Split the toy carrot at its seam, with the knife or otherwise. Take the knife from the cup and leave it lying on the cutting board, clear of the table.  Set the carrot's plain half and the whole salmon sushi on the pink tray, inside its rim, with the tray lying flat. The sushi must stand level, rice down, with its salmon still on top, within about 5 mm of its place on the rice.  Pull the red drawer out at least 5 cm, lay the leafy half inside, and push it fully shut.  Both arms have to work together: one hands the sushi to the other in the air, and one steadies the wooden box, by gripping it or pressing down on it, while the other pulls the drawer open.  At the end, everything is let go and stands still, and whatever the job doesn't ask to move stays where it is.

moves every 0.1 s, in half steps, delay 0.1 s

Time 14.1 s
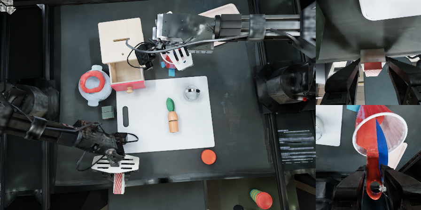C582 R521640313530592523464489592022 L463676203497582442600501497036

R508430503 L512432523500484500490
R514400505 L531414550500466496490
R518382505 L543410577502448496490
R518376499505502508490 L555422610502432496490
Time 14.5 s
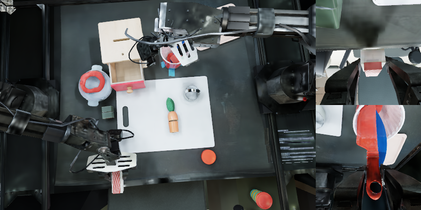C582 R524627313532592523464490593022 L465665209505583444599503514036

R517378493509502509490 L555436628502424496490
R510388467521508515490 L556456642506426496490
R504398440533514522490 L556468644508432497490
R492414405548518537490 L562484645510446499490
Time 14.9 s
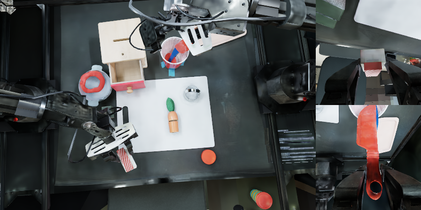C582 R527610310529591531472477593022 L474657231528585455584502555036

R488426385557520550490 L566496643512456501490
R484442377556518562490 L579494636506468500490
R485456375553518568490 L587490628502476498490
R480466378545514575490 L587478610494484494490
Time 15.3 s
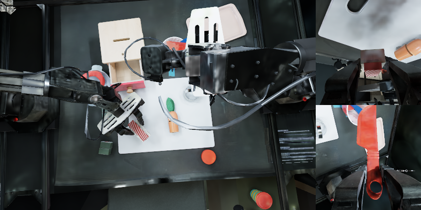C582 R525600289506582557501443582022 L485658253535587465570501571036

R478474378539508579490 L582468596491492489490
R468488380528498582490 L568462567489496489490
R458500379520492584490 L553462546489498487490
R442522384509484575490 L534472524493498489490
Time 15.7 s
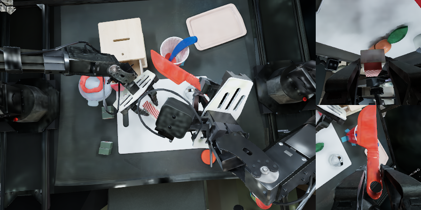C582 R520599268473565571535438570022 L496655265539584461569502572036

R432542387504478564490 L521480515496498494490
R421572402497474550490 L515484511
R416594414493474538490 L515484511
R419612430486480527490 L515484513500496494490
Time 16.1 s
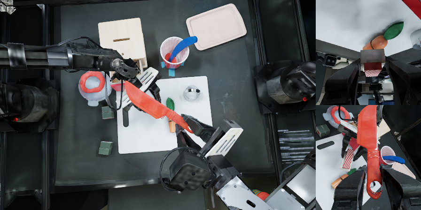C582 R508609251445553564546455577022 L497654265539583460569502572036

R424622443483486521490 L513486513
R437634460479496519490 L509488511
R446642474477506516490 L508490507
R460648493473522516490 L504492504
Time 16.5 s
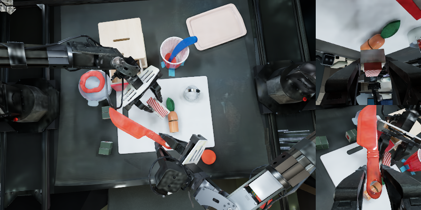C582 R497632242436555554549474583022 L498653267541582460568501573036

R472650502471532516490 L502494502
R483636509475534516490 L502496502
R491624509479534515490 L500496500
R495590508485526511490 L500496500
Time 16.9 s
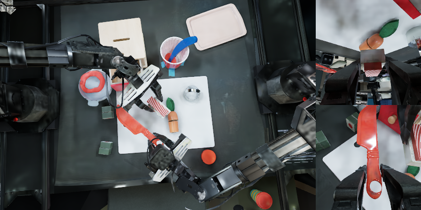C582 R494656243443559557568494573022 L498653267542582460568501573036

R498560506491518509490 L500496500
R494526500495508508490
R492508497
R492496495
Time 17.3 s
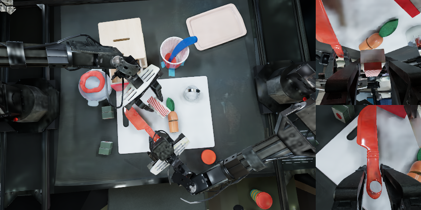C582 R494664244446560559574500567022 L499652267542582460568501573036

R492496497
R492496497
R494494498
R496498498
